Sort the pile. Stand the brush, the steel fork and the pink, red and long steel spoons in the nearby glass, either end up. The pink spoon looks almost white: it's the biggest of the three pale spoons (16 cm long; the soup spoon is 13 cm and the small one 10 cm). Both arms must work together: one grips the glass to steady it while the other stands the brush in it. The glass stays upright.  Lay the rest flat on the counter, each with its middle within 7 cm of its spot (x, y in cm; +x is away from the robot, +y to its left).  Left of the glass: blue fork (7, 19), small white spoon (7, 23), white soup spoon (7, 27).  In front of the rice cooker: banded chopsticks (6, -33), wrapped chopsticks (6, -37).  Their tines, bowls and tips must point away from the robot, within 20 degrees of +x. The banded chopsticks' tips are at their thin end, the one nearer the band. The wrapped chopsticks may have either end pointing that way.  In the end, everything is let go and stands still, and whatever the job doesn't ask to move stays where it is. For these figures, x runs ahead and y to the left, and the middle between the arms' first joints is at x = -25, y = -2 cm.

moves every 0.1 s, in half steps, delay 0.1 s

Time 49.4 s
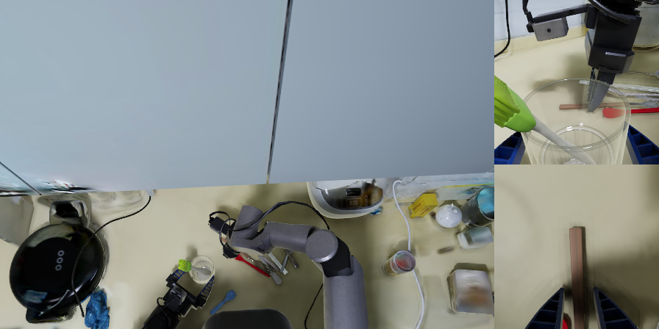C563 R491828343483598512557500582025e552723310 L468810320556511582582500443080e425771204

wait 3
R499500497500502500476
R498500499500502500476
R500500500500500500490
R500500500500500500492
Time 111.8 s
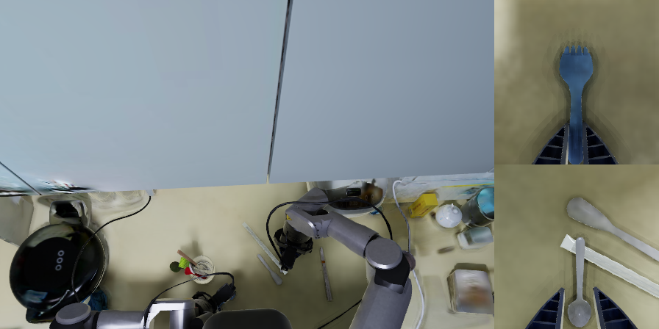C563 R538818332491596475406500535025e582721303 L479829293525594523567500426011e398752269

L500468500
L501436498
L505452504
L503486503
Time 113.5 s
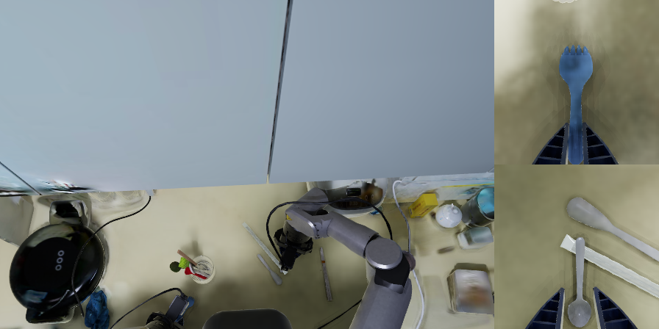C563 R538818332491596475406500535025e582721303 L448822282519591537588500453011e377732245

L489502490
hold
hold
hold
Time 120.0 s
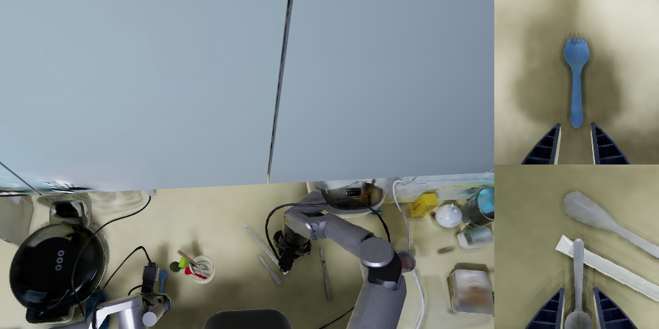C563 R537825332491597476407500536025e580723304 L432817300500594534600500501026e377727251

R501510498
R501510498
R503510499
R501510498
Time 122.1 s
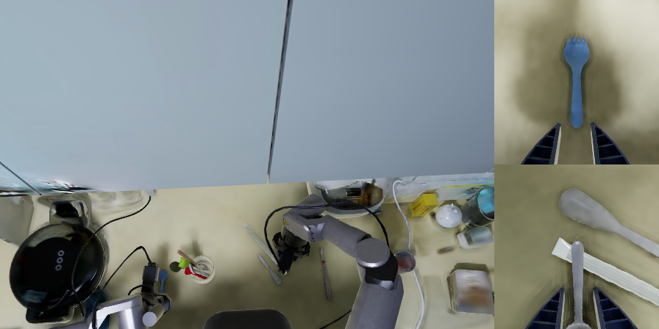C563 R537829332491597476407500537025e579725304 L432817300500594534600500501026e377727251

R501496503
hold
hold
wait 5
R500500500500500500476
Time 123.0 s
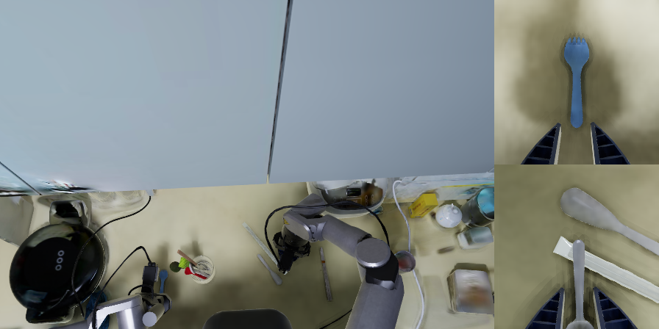C563 R537828332491597476407501538025e579724304 L432817300500594534600500501026e377727251

R500500500500500500476
R500500500500500500490
hold
hold
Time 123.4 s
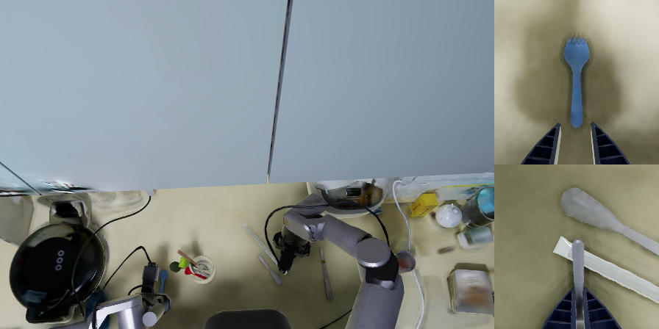C563 R537828332491597476407501538006e579724304 L432817300500594534600500501026e377727251

hold
R500464500
R500430500
R498412506
R499414504
R499448504
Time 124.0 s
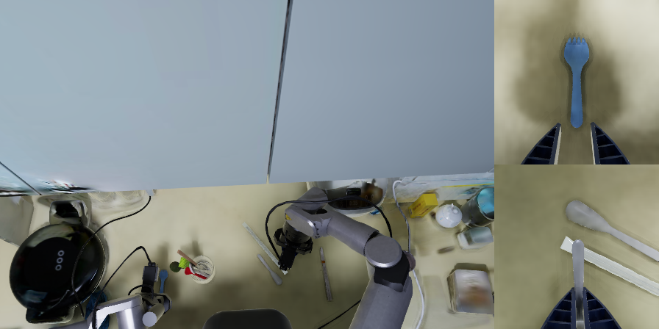C563 R537817332491596475407501538006e582718304 L432817300500594534600500501026e377727251

R499484504
hold
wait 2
R499502497e500502500
R490508492501502498496e496506501
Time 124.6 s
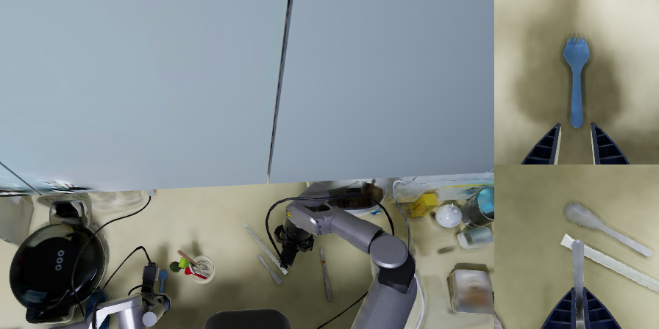C563 R537810332491597476407500537005e583714304 L432817300500594534600500501026e377727251

R479516488499506496496e488512504
R462522480499508496496e480518508
R452528473499508496496e476522507
R442530465501510496496e472526507
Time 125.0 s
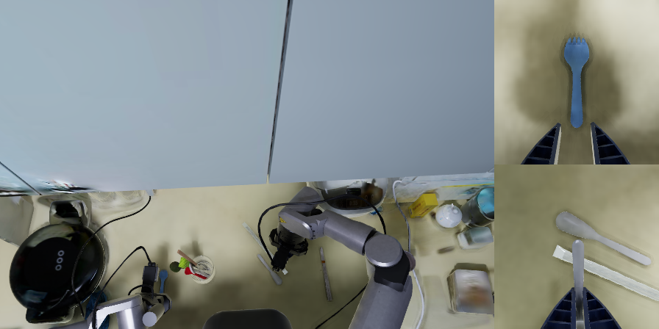C563 R532814329493597476410504543005e581717305 L432817300500594534600500501026e377727251

R434532460501512496496e468528508
R425532454501512498496e463532508
R420532451503512499496e460534505
R416528445502514501496e461534503
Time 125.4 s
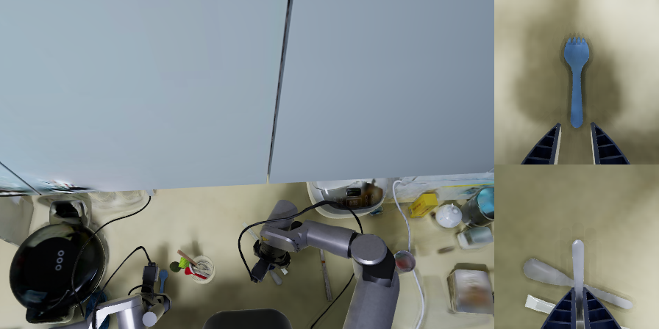C563 R519820322494598479415506553005e574722306 L432817300500594534600500501026e377727251

R411524439501514503496e459534502
R411520439501514504496e460534501
R414516438500514506496e463532497
R419510440499514508496e465530496
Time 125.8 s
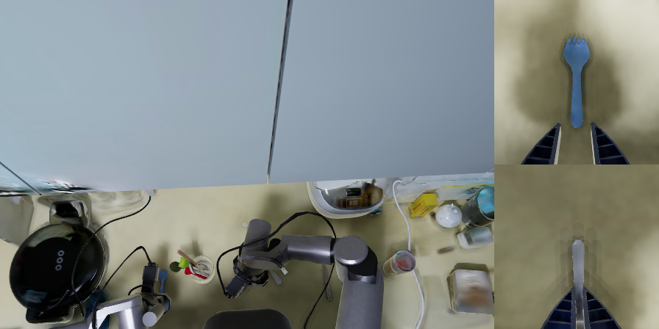C563 R502825310491598481423505563005e566729307 L432817300500594534600500501026e377727251

R425506442499512508496e470526496
R433502449499512508496e472522496
R444498455499510508496e476518496
R459498466498506506496e482514496
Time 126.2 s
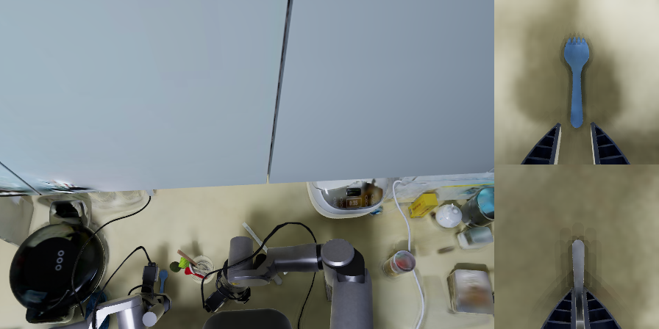C563 R489826301485597482429502570005e560734306 L432817300500594534600500501026e377727251

R476498479e488508498
R489500494e496504499
R496500499
hold
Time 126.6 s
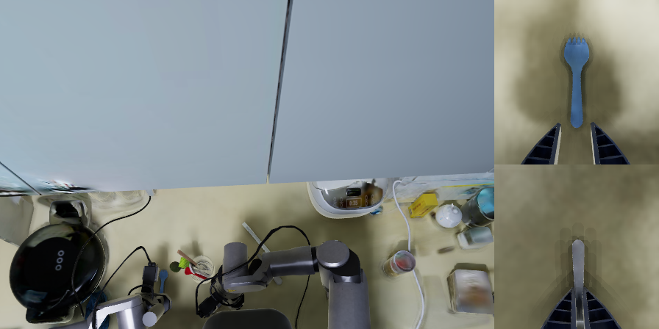C563 R484826296482597482431501572005e558735306 L432817300500594534600500501026e377727251

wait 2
R498504499
R498506499
R500508500
R500508500
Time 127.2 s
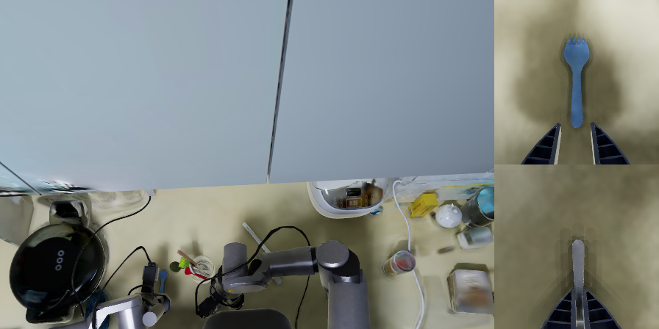C563 R484826296482597482431500572005e557736305 L432817300500594534600500501026e377727251

R500510500
R498510499
R500508500
R500504500
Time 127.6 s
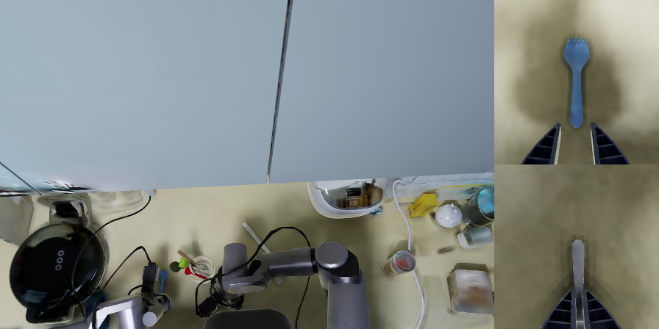C563 R484828296482597482431500572005e557737305 L432817300500594534600500501026e377727251

hold
hold
hold
R500502500500500500520
R500502500500500500520
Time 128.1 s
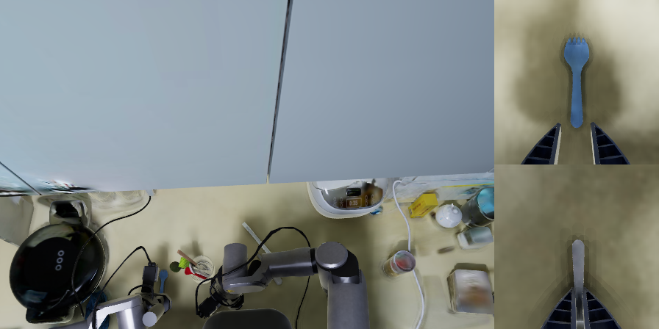C563 R484828296482597482431500572008e557737305 L432817300500594534600500501026e377727251

R500500500500500500514
hold
hold
hold
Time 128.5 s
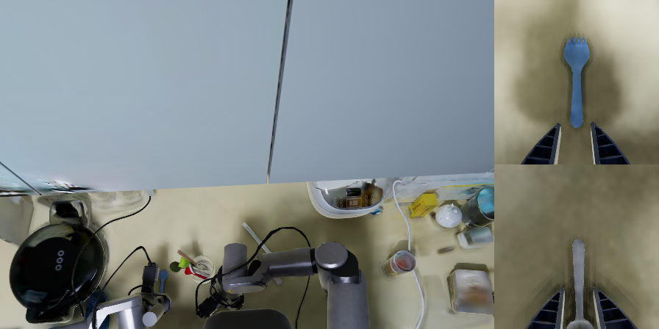C563 R484828296482597482431500572025e557737305 L432817300500594534600500501026e377727251

hold
R500454500
R500410500
R497434508
R498478506
hold
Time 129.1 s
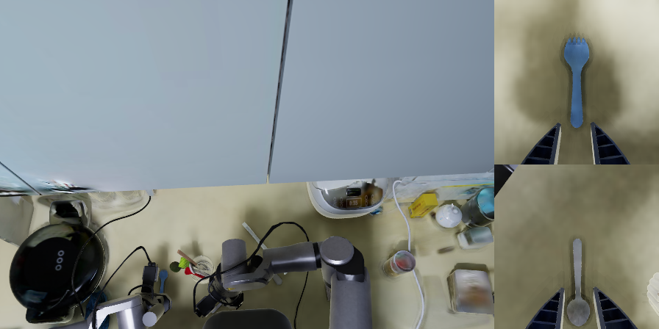C563 R483817296481597482431500572025e558731307 L432817300500594534600500501026e377727251

hold
R503500503
R503500503
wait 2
R503500503500504500500e504500499
R504500506500510500500e510504497
R505502510499518502500e517512495
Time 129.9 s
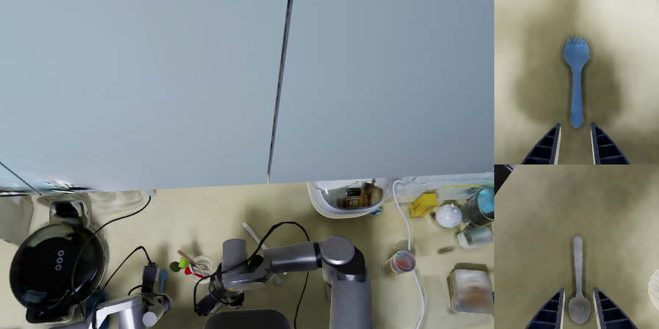C563 R484817297481597482432500574025e559731307 L432817300500594534600500501026e377727251

R508504513499528502500e522516491
R513504517498536499500e527520488
R518506521498542499500e531524483
R522508527497550501500e539526480
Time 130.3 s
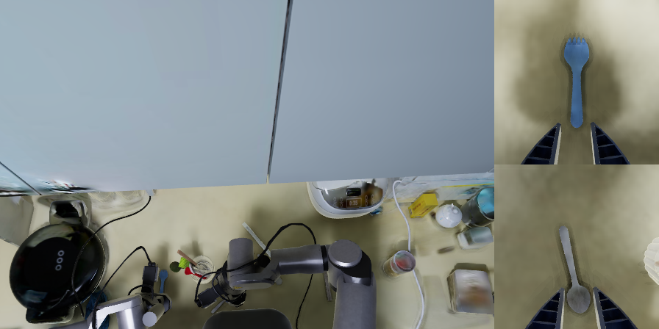C563 R485818300478597486447501585025e563734306 L432817300500594534600500501026e377727251

R530510530496554501500e542528477
R535510533496558499500e543528475
R541510535498560499500e544526471
R549512536498562499500e547526468
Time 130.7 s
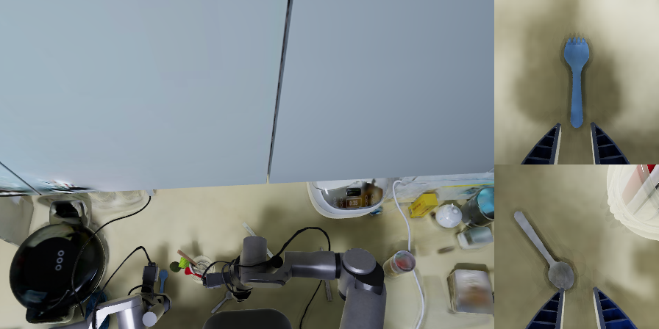C563 R492820308474597496491502600025e572740300 L432817300500594534600500501026e377727251

R555512536498564499500e548524466
R558512535500562500500e547520463
R563512533500560500500e542518464
R564512529500558500500e540516463
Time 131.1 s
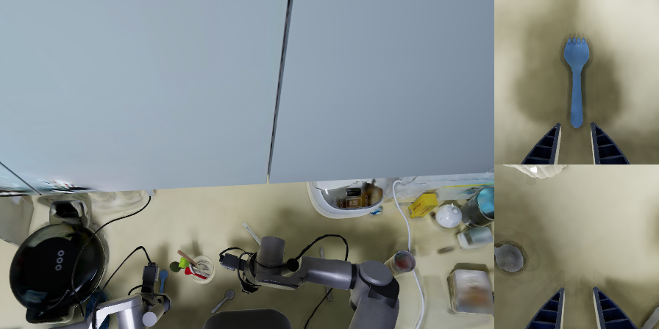C563 R504822316475597508537502593025e581744294 L432817300500594534600500501026e377727251

R563510526501554498500e535514466
R560508521501548498500e530510470
R553506519503542499500e526506473
R544506513503534499500e523506476
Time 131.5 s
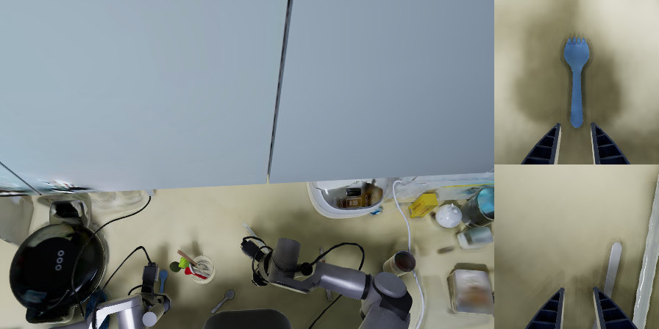C563 R516824322481597517569501572025e588746287 L432817300500594534600500501026e377727251

R533504509500524500500e517504483
R520502505500514500500e510502489
R509500503e504500495
hold
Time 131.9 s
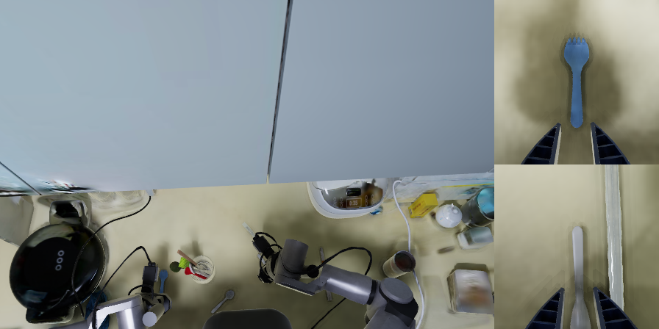C563 R522824324484597520579500561025e591747284 L432817300500594534600500501026e377727251

hold
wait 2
L511508476506514500500
L521518452511530500500
L535528436505534498500
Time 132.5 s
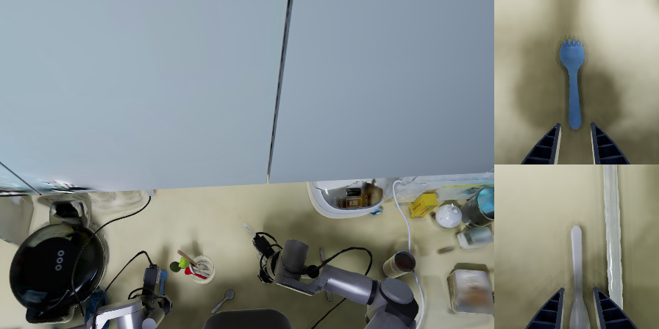C563 R522824324485597520580500560025e591747284 L433818298502592538600500493026e377728249

L541526444504534499500
L556518467502532501500
L567512483498530499500
L573506504498528499500
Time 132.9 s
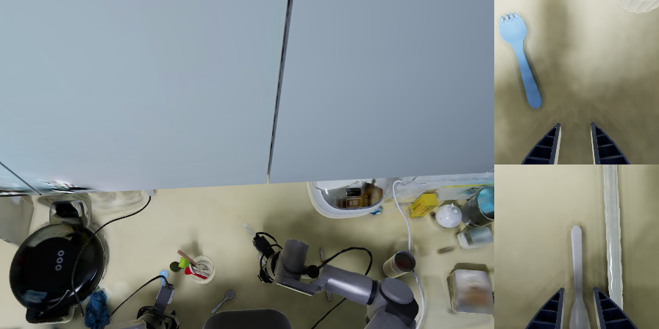C563 R522824324485597520580500560025e591747284 L443822289512591539595501469026e378732245

L569506509496524501500
L572504513498524499500
L572502513497524501500
L571504510497524501500
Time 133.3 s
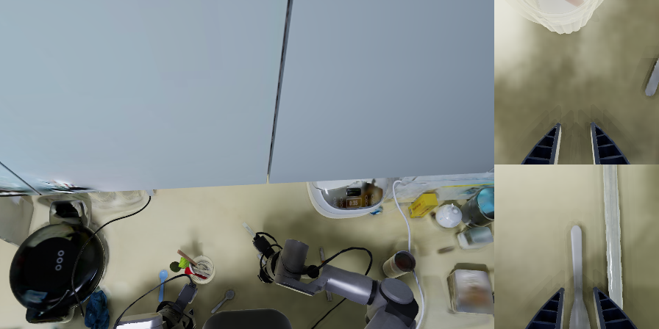C563 R522824324485597520580500560025e591747284 L455823290517592535589501454026e382741252

L572502513498524499500e543544541
L540502506497514501500
L537500509500512500500
L541504510499514502500
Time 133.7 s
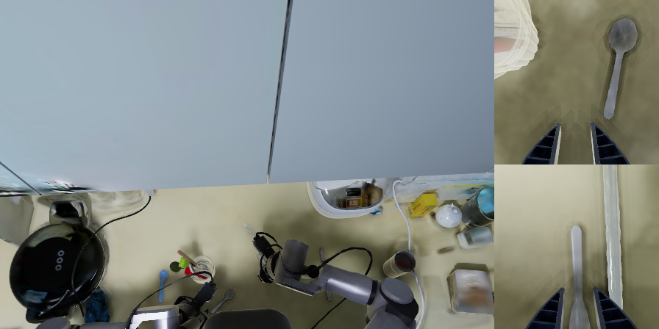C563 R522824324485597520580500560025e591747284 L468824292521593530581500441026e390749260

L544502507497514501500
L524500504498508499500
L520502503500508500500
L522502504499508502500
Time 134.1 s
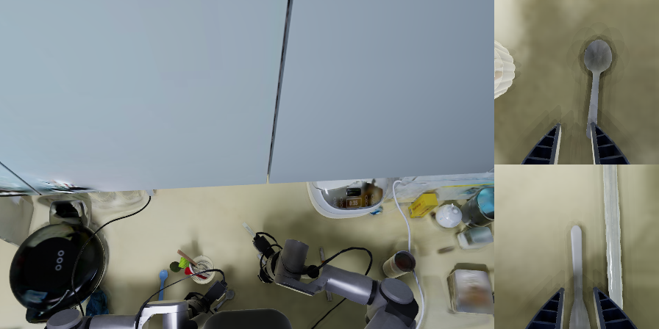C563 R522824324485597520580500560025e591747284 L475824293523594527575500434026e395752265

L525500502498508499500
L518502502500506500500
L514502503500506500500
L515502501500506500500
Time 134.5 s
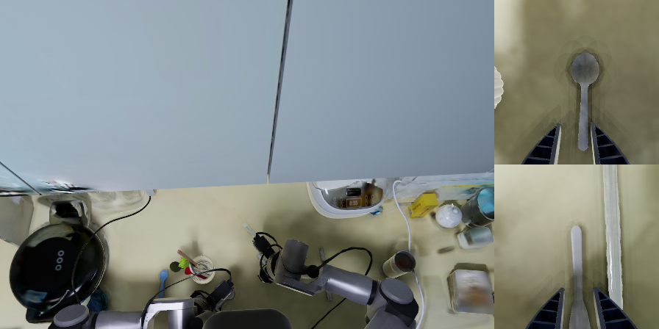C563 R522824324485597520580500560025e591747284 L478825294524594525572500431026e398753268

L514500503500504500500
L516500502498506499500
L510502501
L506500502
